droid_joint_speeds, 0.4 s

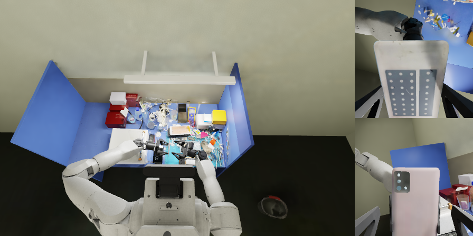R joints 10 -15 14 101 -35 2 65, 428 -4 223, 19 92 34, 97 -13 -18, 89. L joints 46 54 -85 -96 -115 20 -53, 427 43 187, -14 -99 -1, 98 -13 -18, 71. Camera 18 -21 1404, 48 0 -88, 2 -100 1

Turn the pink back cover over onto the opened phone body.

[0.00, 0.00, 0.00, -0.01, 0.00, 0.01, 0.00, 0.01, 0.08, 0.00, -0.12, 0.00, 0.02, 0.07, 0.02, 0.28]
